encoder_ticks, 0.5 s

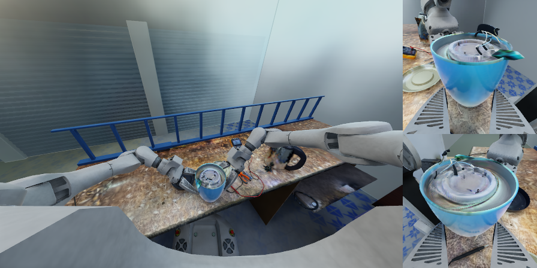R joints -14 -46 -104 -68 39 24 70, 173 -72 90, -34 65 -68, 89 45 -1, 104. L joints 54 54 57 -82 -31 -11 -67, 157 41 88, -14 -85 -50, -99 15 2, 101. Base. Camera -220 26 656, 84 0 -54, 0 -100 0
1887,1521,863,1274,2493,2316,2840,104,2665,2666,2693,1110,1696,1924,1290,101,0,0,2048

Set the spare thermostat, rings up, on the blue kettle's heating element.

1963,1417,802,1169,2537,2286,2813,120,2635,2740,2720,1060,1645,1926,1296,120,0,0,2048
